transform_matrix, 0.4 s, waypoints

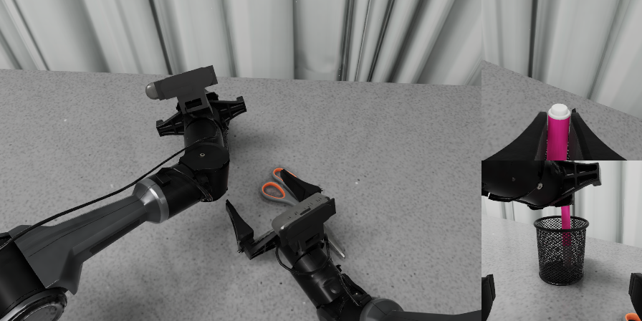R 343 -59 98, 81 59 -2, 59 -81 0, 100. L 510 54 138, 92 19 -34, 26 -95 17, 15. Camera 8 -45 669, 57 3 -82, 5 -100 0
right matrix: 0.012 0.588 0.809 0.343 0.010 -0.809 0.588 -0.059 1.000 0.001 -0.016 0.098; gripper: 0.100
left matrix: 0.288 0.264 0.920 0.510 0.251 -0.948 0.194 0.054 0.924 0.175 -0.340 0.138; gripper: 0.015

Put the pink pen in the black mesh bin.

right matrix: 0.005 0.587 0.810 0.343 0.003 -0.810 0.587 -0.059 1.000 -0.001 -0.006 0.098
left matrix: 0.277 0.306 0.911 0.507 0.243 -0.940 0.242 0.062 0.930 0.154 -0.335 0.131; gripper: 0.000
